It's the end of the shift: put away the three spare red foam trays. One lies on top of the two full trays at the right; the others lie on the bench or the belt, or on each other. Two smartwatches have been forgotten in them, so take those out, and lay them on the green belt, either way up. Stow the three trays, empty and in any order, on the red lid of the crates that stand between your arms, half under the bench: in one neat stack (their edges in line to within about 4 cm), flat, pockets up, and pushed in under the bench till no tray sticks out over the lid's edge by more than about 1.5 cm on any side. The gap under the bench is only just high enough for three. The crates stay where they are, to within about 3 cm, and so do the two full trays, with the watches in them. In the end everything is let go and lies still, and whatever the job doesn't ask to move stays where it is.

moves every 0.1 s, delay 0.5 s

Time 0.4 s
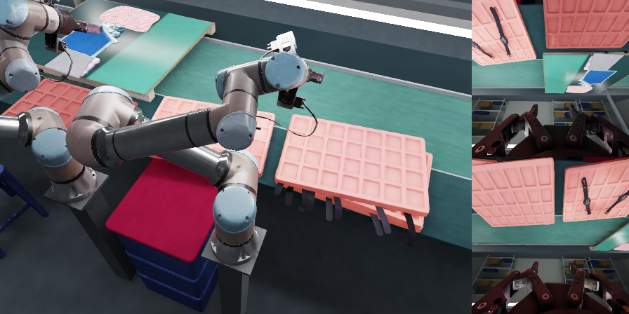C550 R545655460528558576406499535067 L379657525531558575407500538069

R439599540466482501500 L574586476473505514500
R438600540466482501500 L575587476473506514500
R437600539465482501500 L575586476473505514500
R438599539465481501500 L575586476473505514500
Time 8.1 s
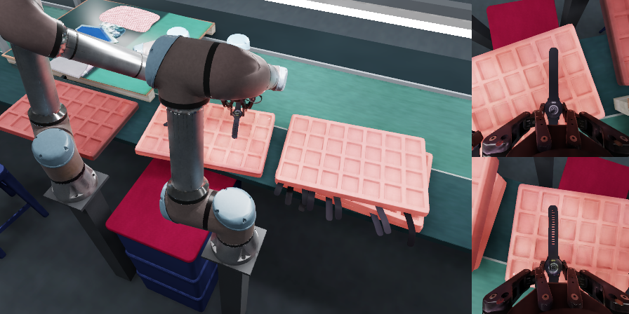C550 R502737508500600500402500518042 L451737519499600500416499555042

R526552587500559500490 L521516614
R520558567500550500490 L516523614
R513553543500534500490 L508537606
R508546526500522500490 L500548597499500499490
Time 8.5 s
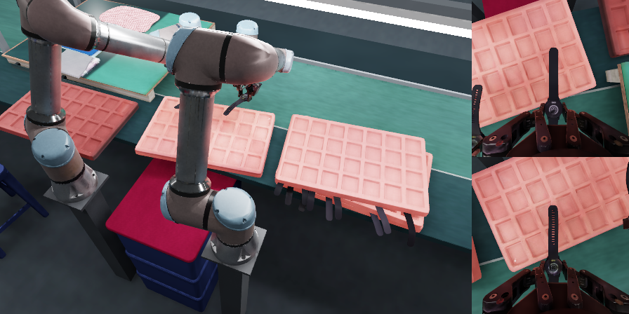C550 R510740536500600500426500568042 L459738545499600500416499555042

R504532514500512500490 L496554575
R502521507500506500490 L494557555
R501512503 L495550535
R501506501 L496542521
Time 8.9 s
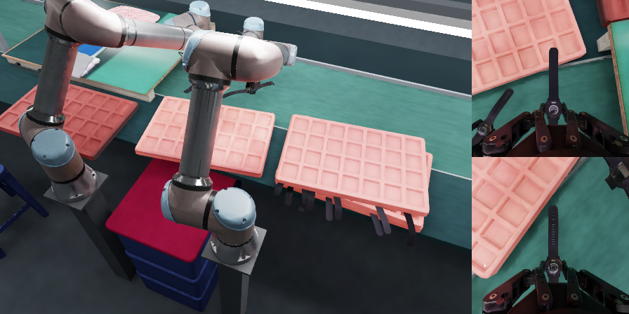C550 R517751559500600500469500595042 L465741572499600500416499555042

R500504500 L498529511
R500502500 L499519505
L499511502
L500506501
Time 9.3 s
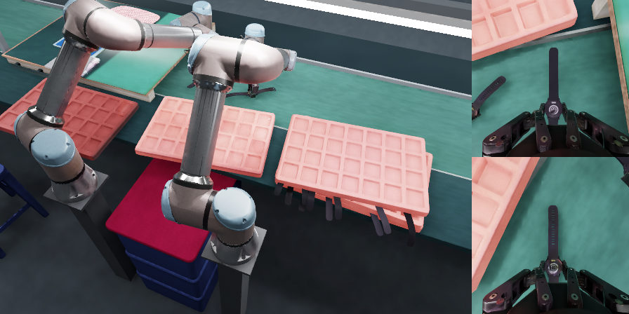C550 R518760564500600500482500598042 L465753592500600500416500555042

L500503500
L500502500
hold
hold
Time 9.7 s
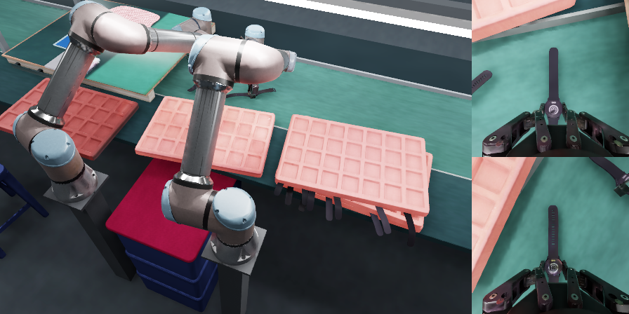C550 R518761564500600500483500598042 L464760596500600500416500555042

hold
hold
hold
R500500500500500500523 L500500500500500500524
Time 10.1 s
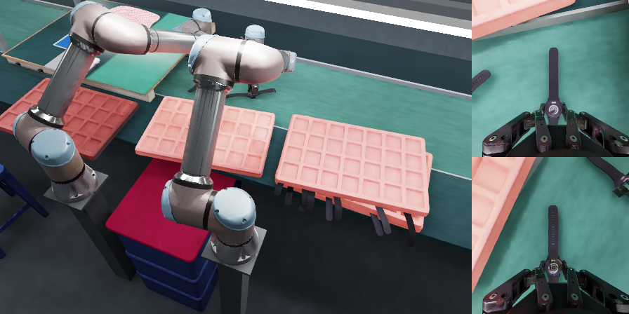C550 R518761564500600500483500599042 L464761596500600500416500555042

R500500500500500500523 L499500500500500500524
R500500500500500500523 L499500500500500500524
R500500500500500500523 L500500500500500500524
R501493499500500500517 L500494499500500500519
R502487498 L500488498
R507469492500501500500 L499471491500503500500
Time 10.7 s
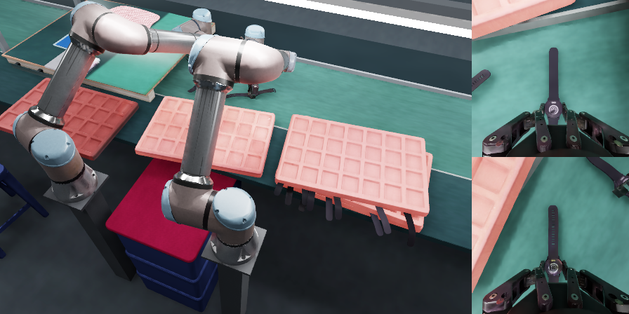C550 R518761564500600500483500599042 L464761596500600499416500555042

R512452486500502500500 L499455483500507500500
R524438469500505500500 L497448459500516500500
R534430454500507500500 L496447436500525500500
R545430439500509500500 L494455415500532500500
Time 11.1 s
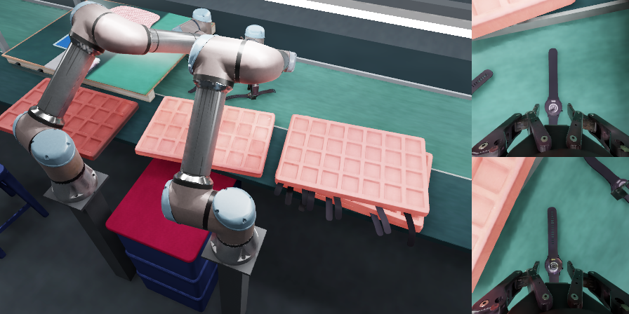C550 R518761564500600500483500599065 L464761596500600499416500555065

R553432428501510500500 L492463400500536500500
R558440420501510500500 L492472392501538500500
R562446414501511500500 L493478387501540500500
R565455410501511500500 L494483384501540500500
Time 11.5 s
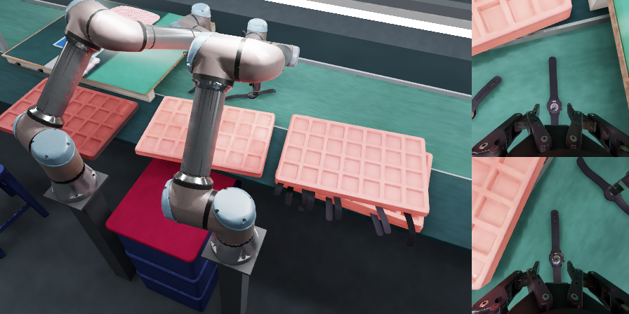C550 R521751560500600500485500599065 L463753592500600499420500559065

R567462407501511500500 L496487383500541500500
R568470405501511500500 L500490383500541501500
R569476403501511500500 L504492383500541501500
R570483403501511500500 L511492384500541500500
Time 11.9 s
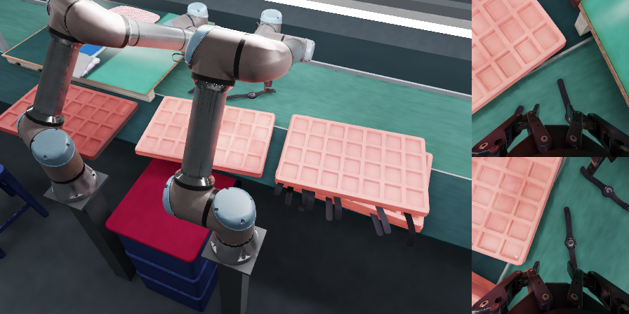C550 R533735545500600501492500600065 L462744570500600499439501579065

R570487403501511500500 L517491385500540500500
R570492402501511500500 L521491396500537500500
R571495402501511499500 L524491406500534500500
R571498402501511499500 L522492427500526500500
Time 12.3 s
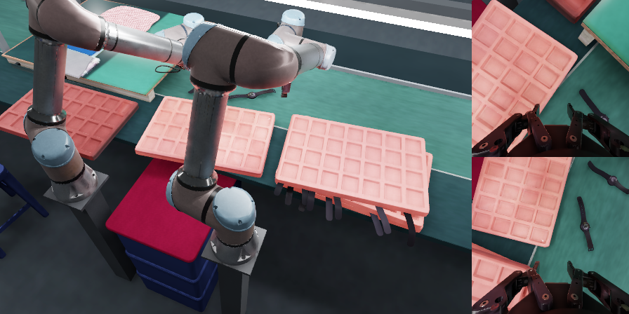C550 R549725523500600501502499600065 L461740542499600499469500595065

R571500402500511499500 L518494445500520500500
R571501402500511500500 L512495465500513500500
R570502402500511500500 L507497479500508500500
R565503409501510500500 L504498489500504500500
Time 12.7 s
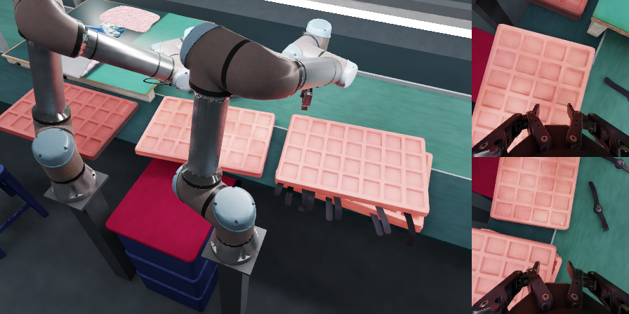C550 R566721500500600502511498599065 L464738515499600499502501600065

R559503417501509500500 L502499494
R547503434501507499500 L501499497
R536502450501505499500 L500499498
R523501467500504499500
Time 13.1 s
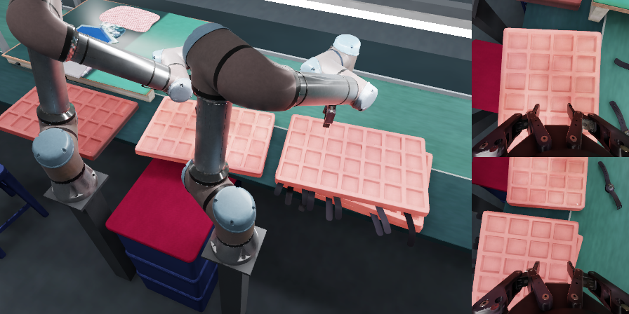C550 R583721476501600502520498598065 L469737501499600499520501598065

R513500481
R507500490
R503500495
R502500497
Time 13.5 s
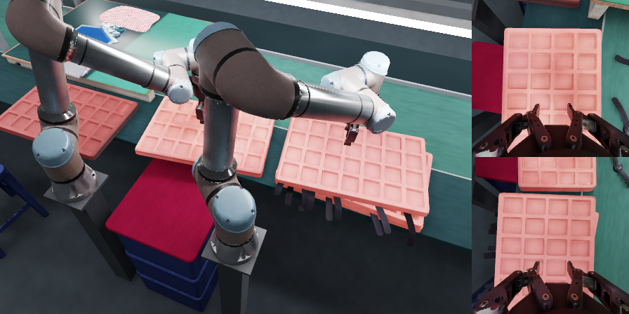C550 R598722456501600502527497596065 L470737499499600499522501598065

R501500498
hold
hold
hold
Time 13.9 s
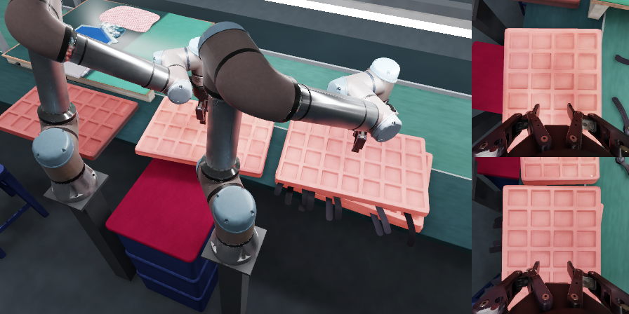C550 R602722450502600502530497595065 L470736498499600499522501597065

hold
hold
R500506501500499501470 L500507500500500500470
R500513501500499501470 L500513500500500500470
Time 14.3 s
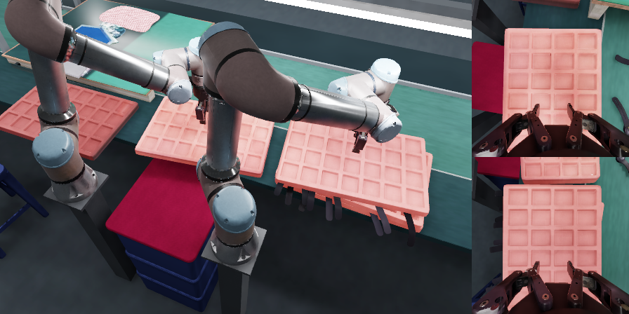C550 R602722450502600502530497595065 L470736498499600499522501597065

R500528502500499501470 L501529500500500499470
R500542502 L501542500
R499545502500500500487 L501545500500500499486
R499544502 L500545499
R499538502 L500538499
R499532502 L499533499
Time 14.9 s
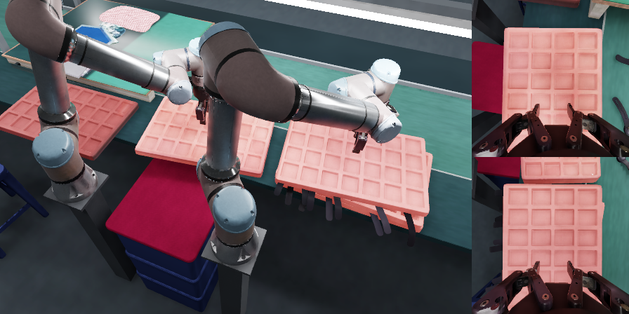C550 R602723450502600502529497596056 L470737498499600500522501597057

R499523502 L500523499
R499515501 L500515499
R499509501 L500509499
R499505501 L500505499
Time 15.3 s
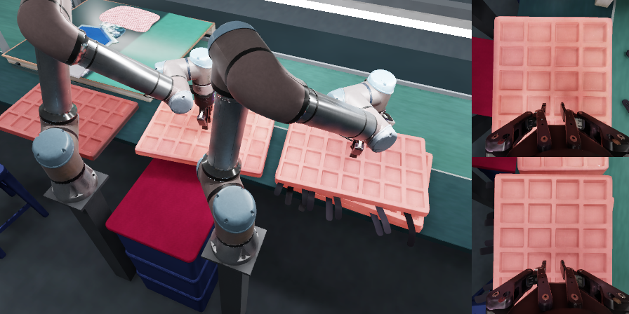C550 R603734450502600502529497596035 L470748498500600500522500597035

R499503501 L500503500
R500502501
hold
hold
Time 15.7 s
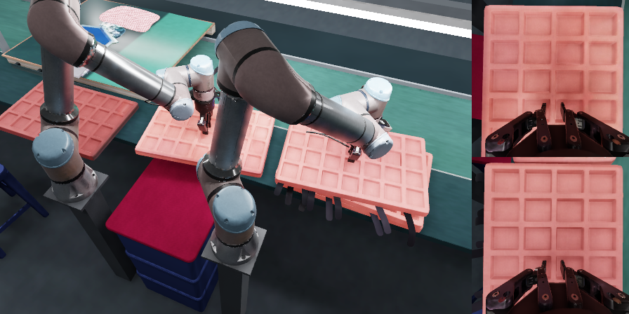C550 R603739450502600502529497596035 L470753498500600500522500597035

hold
hold
hold
hold
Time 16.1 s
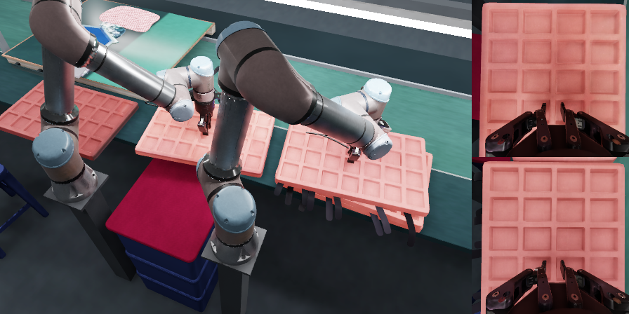C550 R602739450502600502529497596035 L470754498500600500522500597035

R500499500500500500465 L500499500500500500465
R500499500500500500465 L500499500500500500465
R499500500500500500465 L500499500500500500465
hold
R499500500500500500482 L501498500500500500480
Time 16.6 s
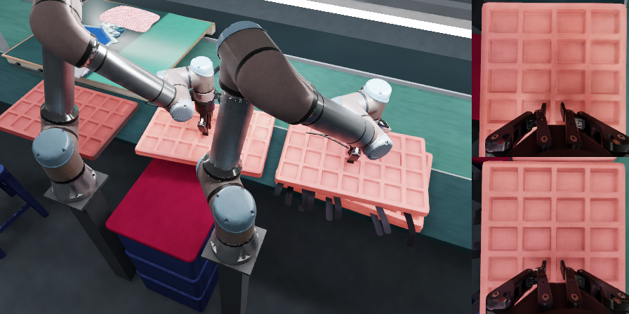C550 R602740450502600502529497596035 L470754498500600499523501597035

R499500500501500500485 L501498500501500500486
R500500500501500500485 L501499500501500500486
R500500500501500500485 L500499500501500500486
hold
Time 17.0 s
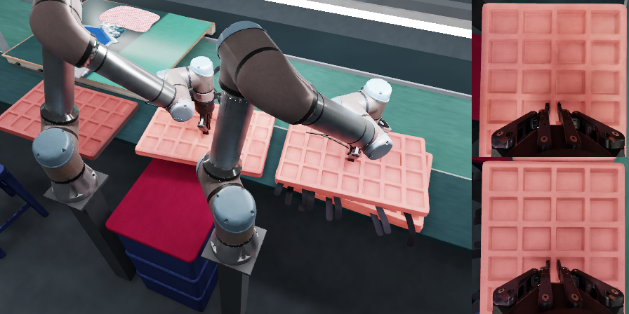C550 R603740450502600502529497596016 L470754498499600499523501597018

hold
R501495499 L500497499
R501491499499500501490 L500494500
R500480499498500501490 L500484500
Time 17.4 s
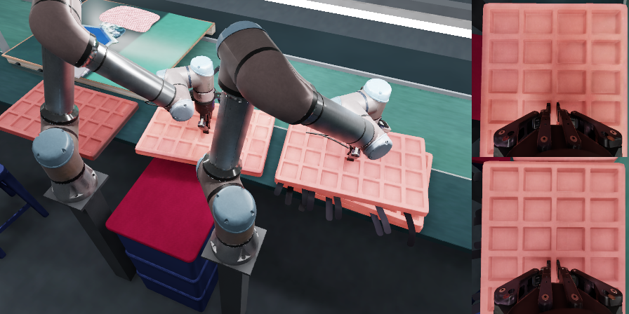C550 R602740450502600502529497596015 L470754498499600500522500597015

R500471500497500502490 L500474500
R500470500497500502490 L500461500
R500471500497500501490 L500450500
R500479500 L500448500
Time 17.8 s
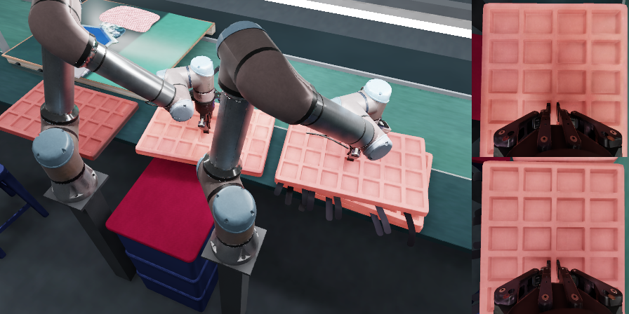C550 R602739450502600503529497596015 L470754498500600500522500597015

R500486500 L500448500
R500492500 L500458500
R500496500 L500467500499500500490
R500498500 L500479500
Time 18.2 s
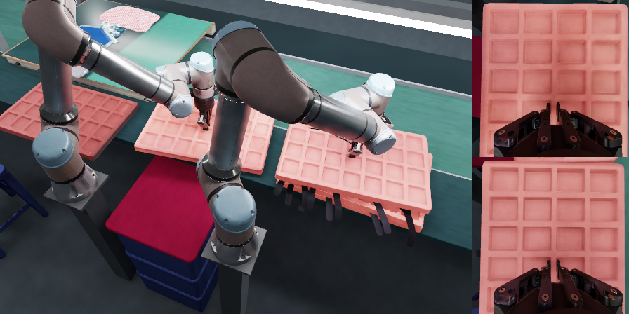C550 R602734450500600501529498596015 L470748498499600500523500597015

L500487500
L500493500
L500496501
L500498501
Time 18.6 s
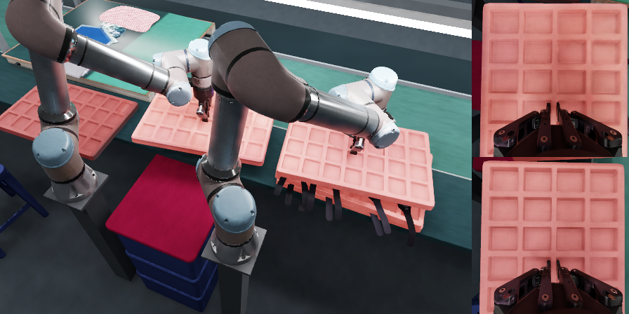C550 R602730450500600500529500596015 L470736498499600500523500597015

hold
hold
hold
hold
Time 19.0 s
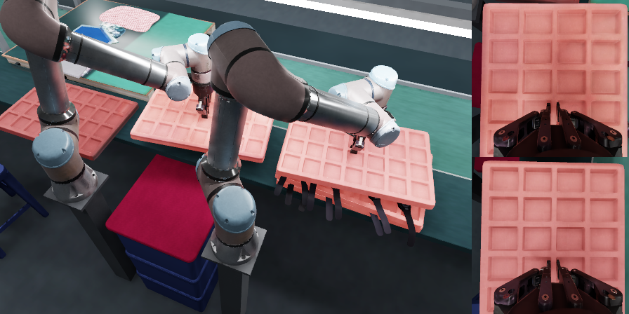C550 R602729450500600500529500596015 L470732498499600500523500597015

hold
hold
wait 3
L496501499500497500490
L492500497500493500490
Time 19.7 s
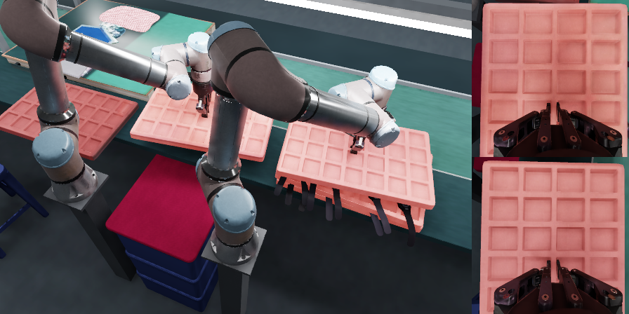C550 R602730450500600500529500596015 L470732498500600499522501597015

L481499494500484500490
L471497490501475500490
L464497485500464500490
L459497479500455500490
L463500473500448500490
L467502467500444500490
L476508458500442500490
L484514451500441500490
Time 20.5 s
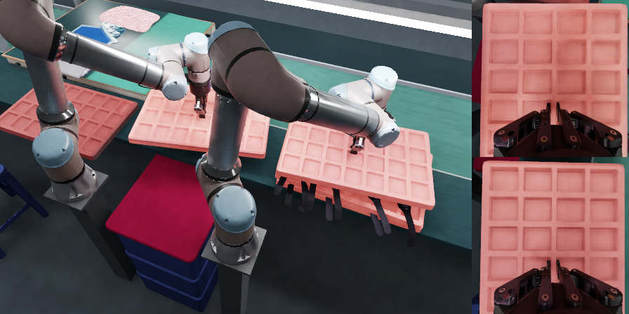C550 R602730450500600500529500596015 L466732497499600499511501599015

L491523435500442500490
L497531421500443500490
L492534407500451500490
L486534398500458500490
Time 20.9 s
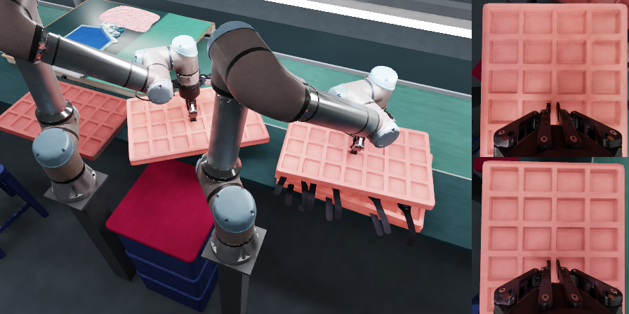C550 R602730450500600500529500596015 L457732491500600499471500596015

L473529393500468500490
L463523392500477500490
L453518393500484500490
L447514394500489500490
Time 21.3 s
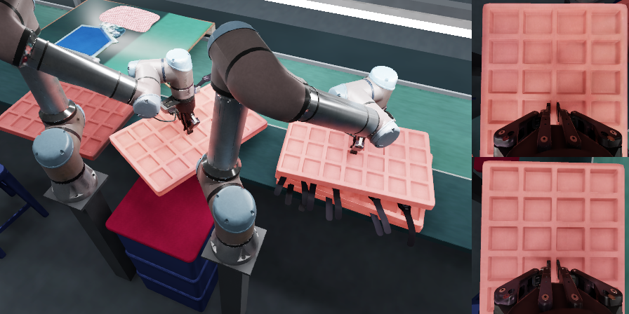C550 R602730450500600500529500596015 L455736477500600500429500571015

L443511395500493500490
L441509396500495500490
L441508395
L442506395
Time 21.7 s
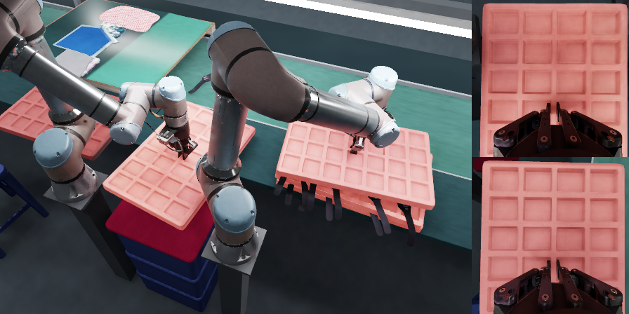C550 R602730450500600500529500596015 L450743452500600500412500547015

L449519408
L457532421
L470551445
L480567466
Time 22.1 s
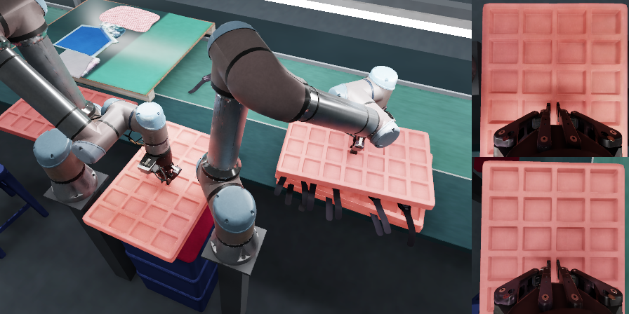C550 R602730450500600500529500596015 L437746426500600500409500540015

L490576485
L496582498
L506566522
L515549543
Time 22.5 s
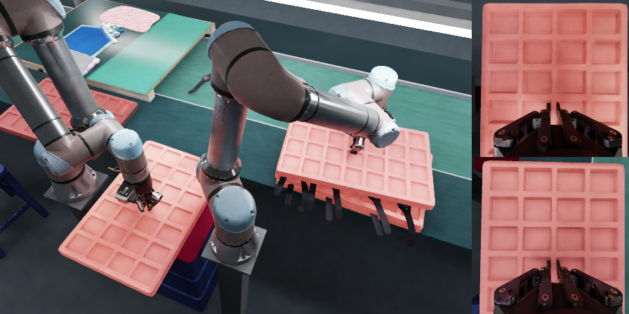C550 R602730450500600500529500596015 L425750403500600500408500539015

L524531564
L530519577
L533512585
L535509589
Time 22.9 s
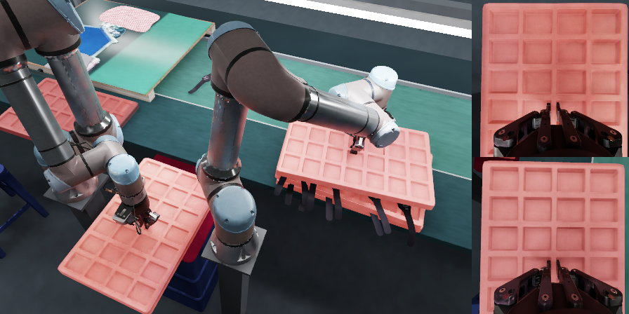C550 R602730450500600500529500596015 L422767397500600500408500539015

L536507591
L537507592
L533506584
L529506575
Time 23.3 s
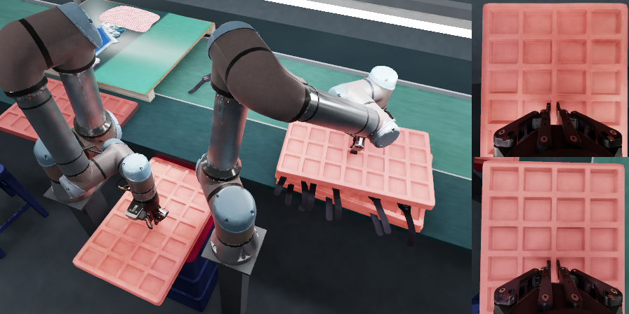C550 R602730450500600500529500596015 L427777410500600500408500539015

L523506560
L517505547
L511504531
L506503519
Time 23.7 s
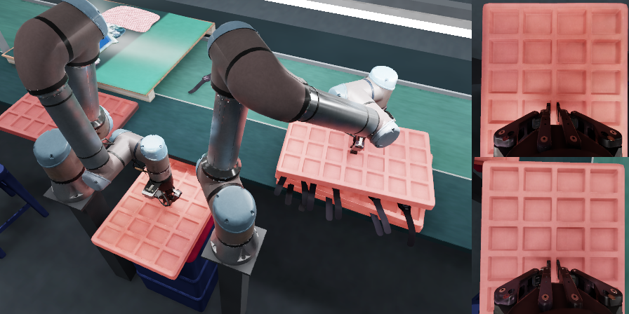C550 R602730450500600500529500596015 L438779434500600500408500539015

L503502510
L501501505
L501500503
L500500501
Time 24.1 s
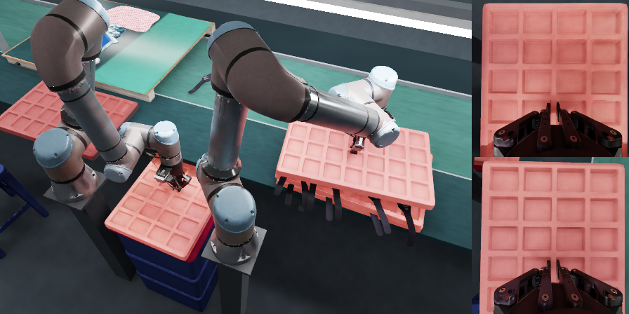C550 R602730450500600500529500596015 L443780447500600500408500539015

hold
hold
hold
L500500500500500500521
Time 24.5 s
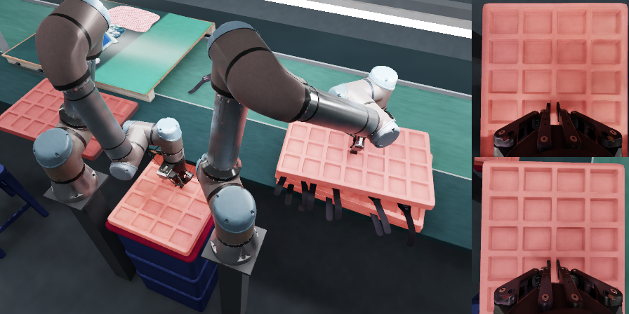C550 R602730450500600500529500596015 L444780450500600500408500539015

L500500500500500500521
R493500503500498500490 L500500500500500500521
R486500505500496500490 L500500500500500500521
R466500512501490500490 L500494500500499500513
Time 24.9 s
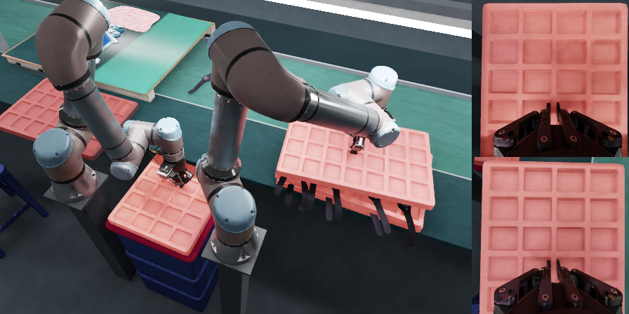C550 R602730450500600500529500596015 L444780450500600500408500539015

R449500519501485500490 L499487501
R426500527501478500490 L498468502500496500500
R408500533501473500490 L497451503500494500500
R395500536500469500490 L490430511500487500500
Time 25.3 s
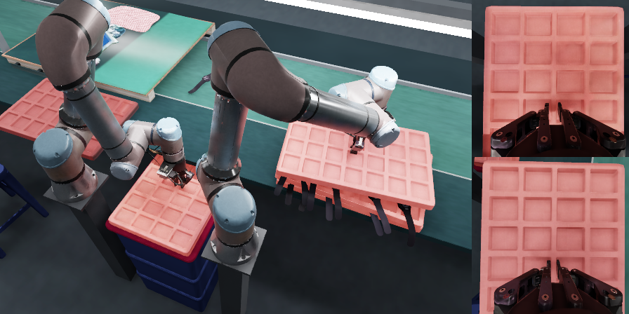C550 R602730450500600500529500596015 L444780450500600500408500539029

R387500538500467500490 L484415518500480500500
R383500538500466500490 L469412533500474500500
R381500537500466500490 L456414545500470500500
R380500535500465500490 L441429558500467500500
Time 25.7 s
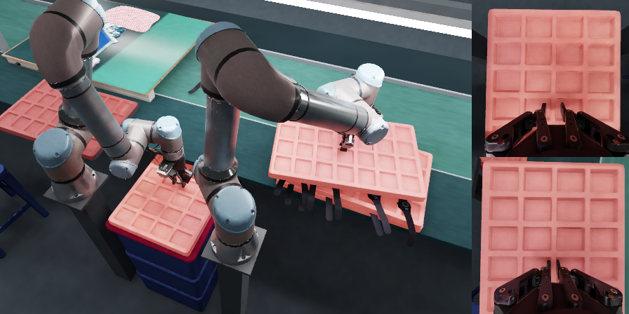C550 R591730454500600500518500598015 L444777450500600500408500538036

R379501533500465500490 L430443566500466500500
R377501529500465500490 L421457571500466500500
R377501526500465500490 L415468573500466500500
R376501521500466500490 L410476573500466500500
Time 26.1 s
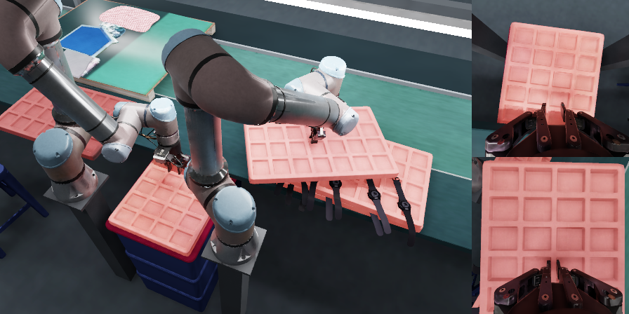C550 R565730464500600501492499600015 L440759454500600500403500525036

R375501516500466500490 L407481571500466500500
R374502509500466500490 L403484568499466500500
R374504502500467500490 L400487565499466500500
R375506491500468500490 L397489561499465501500
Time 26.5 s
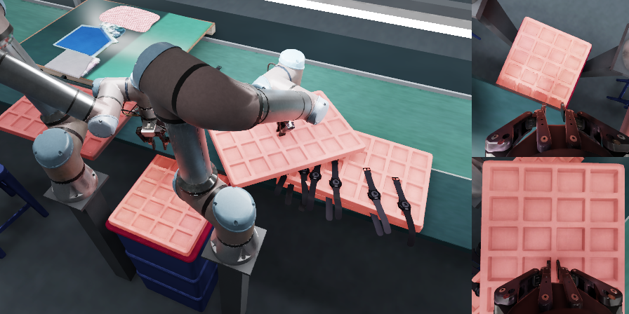C550 R537730473500600501464499593015 L425744470500600500400500497036

R376508482500469500490 L396490557500465500500
R381513468500472500490 L394492553500465500500
R385517457500474500490 L392494550500466500500
R394522441500478500490 L390496546500466501500
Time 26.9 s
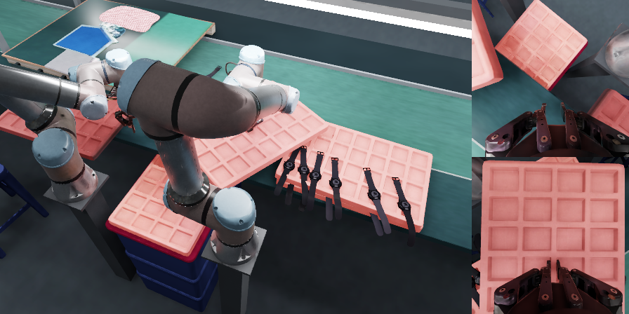C550 R507730477500600501439499579015 L404739488500600500405500469036

R402526430500481500490 L388497544500466501500
R413528417500484500490 L387498541500466501500
R421529408500487500490 L387499540500466500500
R431527400500490500490 L395500535500469500500
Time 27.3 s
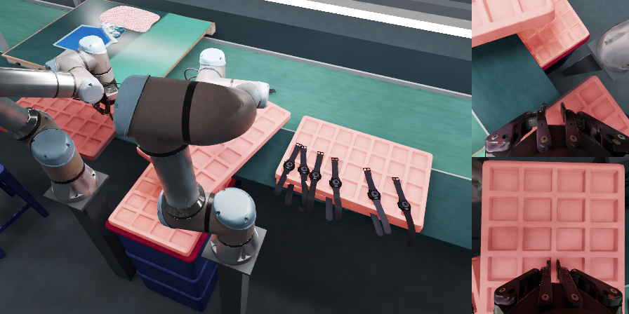C550 R477732474500600501421499561015 L379736502500600499418499443036

R438526395500493500490 L404501532500471500500
R444522390500495500490 L424501525500478500500
R449519387500497500490 L442501519501483500500
R452514385 L462500512501489500500
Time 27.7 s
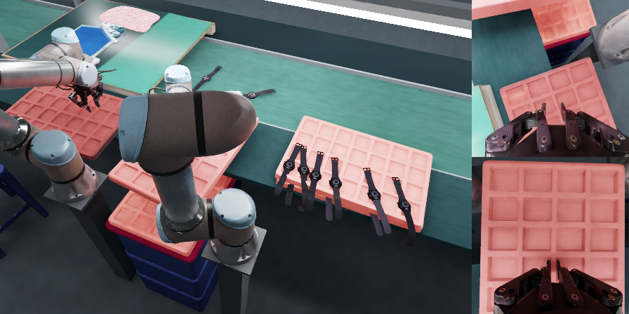C550 R453737459500600501412499547015 L353735513499600499437499422036

R455511384 L477500507501493500500
R463525401 L488500504500496500500
R470539418 L494500502
R481556444499499500490 L497500501
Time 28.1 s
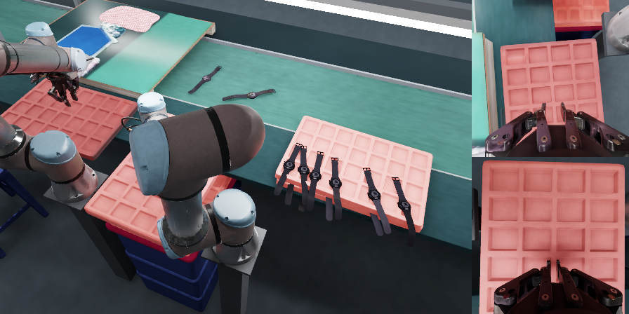C550 R436744435499600501409499541015 L331735521500600498457499410035

R489569465
R498569487
R504567503
R511549521
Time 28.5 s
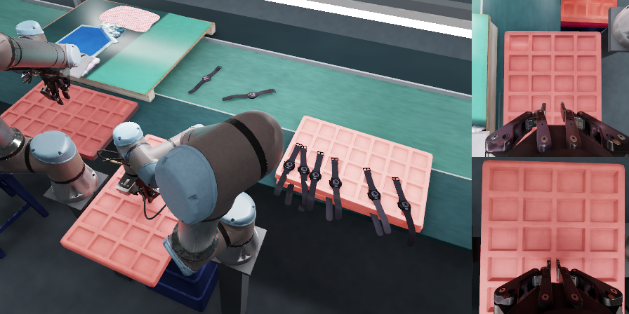C550 R425747408499600501408499540015 L324735523500600499464499407035

R517533535
R523519551
R528510563
R533505575
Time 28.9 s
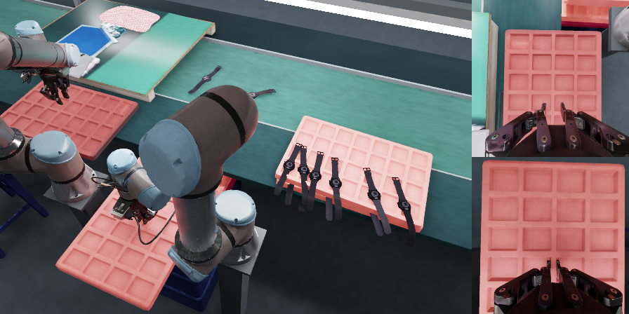C550 R421762399499600500408499539015 L323735524500600499465499406035

R537503584
R539502590
R541502593
R538502585
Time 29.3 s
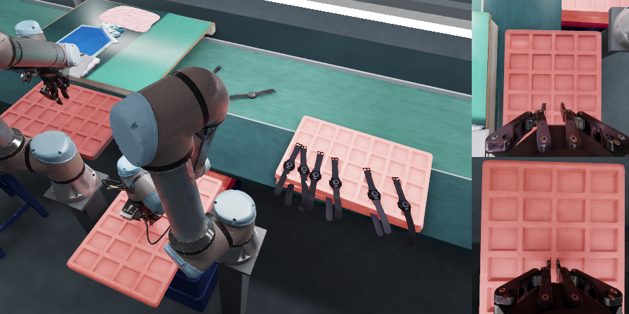C550 R424771406499600500408499539015 L323735524500600499465499406035

R535503577
R528503561
R522504548
R515503532
